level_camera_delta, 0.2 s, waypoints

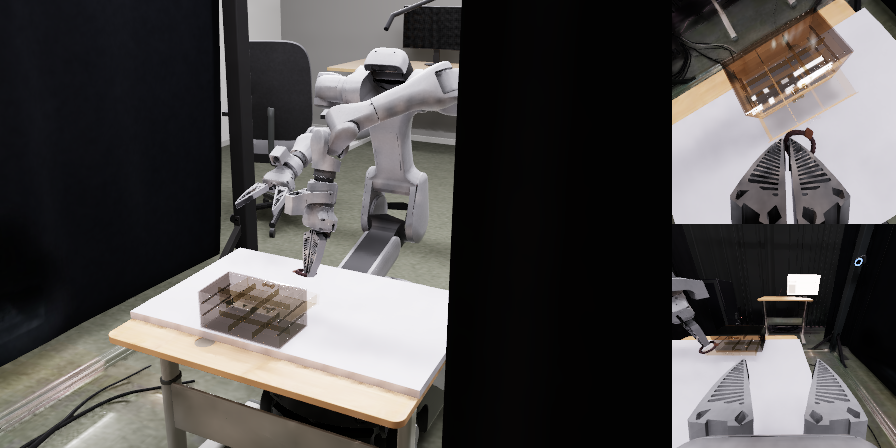R -241 644 1910, -44 35 -83, -88 0 47, 119. L -68 713 1596, -15 97 -20, -53 9 84, 7. Camera 844, 0 34 94, 100 0 0

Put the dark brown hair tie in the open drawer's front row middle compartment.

R500500500500500500499 L483496506497498503493
